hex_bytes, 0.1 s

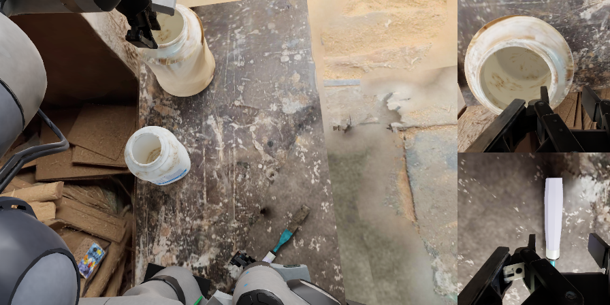R -31 801 -81, -4 100 7, -77 -7 63, 62. L -245 593 423, -3 100 0, -9 0 -100, 43. Camera 861, -13 96 25, 99 13 0

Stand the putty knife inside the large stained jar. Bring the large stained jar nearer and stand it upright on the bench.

86D7F684E7FF8017CC4ED8037E4868800800800860
